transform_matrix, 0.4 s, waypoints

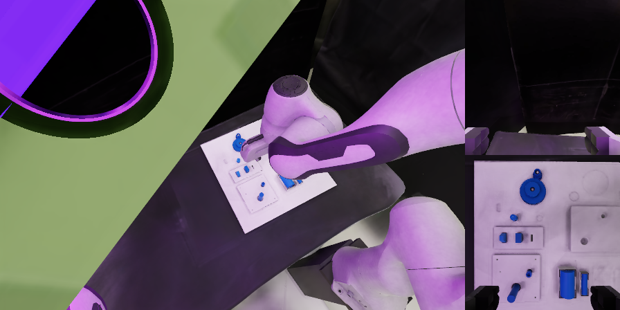R 418 -217 181, 0 0 -100, -12 -99 0, 76. L 463 259 495, 85 2 -53, 1 -100 -2, 78. Camera 197 71 813, 39 -26 -89, -55 -83 0
right matrix: 0.993 -0.121 0.000 0.418 -0.121 -0.993 -0.004 -0.217 0.000 0.004 -1.000 0.181; gripper: 0.076
left matrix: 0.530 0.007 0.848 0.463 -0.014 -1.000 0.017 0.259 0.848 -0.021 -0.530 0.495; gripper: 0.078

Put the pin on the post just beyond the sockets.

right matrix: 0.992 -0.124 0.001 0.417 -0.124 -0.992 -0.001 -0.218 0.002 0.001 -1.000 0.181; gripper: 0.078
left matrix: 0.529 0.007 0.849 0.463 -0.014 -1.000 0.017 0.259 0.849 -0.021 -0.529 0.495
